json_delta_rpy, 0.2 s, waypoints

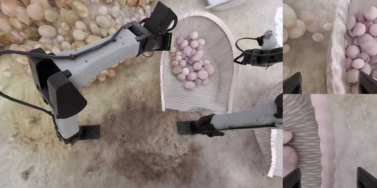R 331 -558 135, 42 -4 -91, -14 -99 -2, 65. L 418 -123 175, 58 -44 -68, -31 -90 32, 66. Camera 53 1 573, 25 -4 -97, -4 -100 3

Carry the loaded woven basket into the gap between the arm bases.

{"right": {"position": {"x": 0.2, "y": 0.3, "z": 0.1}, "rotation": {"roll": 0.1, "pitch": -0.1, "yaw": 0.1}, "grip": 0.66}, "left": {"position": {"x": 5.5, "y": -4.4, "z": 6.2}, "rotation": {"roll": -1.0, "pitch": -1.0, "yaw": 0.9}, "grip": 0.66}}
